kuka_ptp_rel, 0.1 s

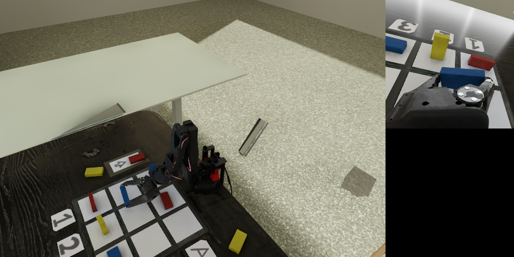R joints 0 -2 77 -49 -70, 234 -5 49, 90 1 -43, 13 -96 25, 60. Camera 278 481 703, -36 -68 -64, -88 47 0

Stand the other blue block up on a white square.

PTP_REL {A1 -1.78, A2 3.22, A3 0.69, A4 -4.97, A5 -4.05}
GRIP(19.3)
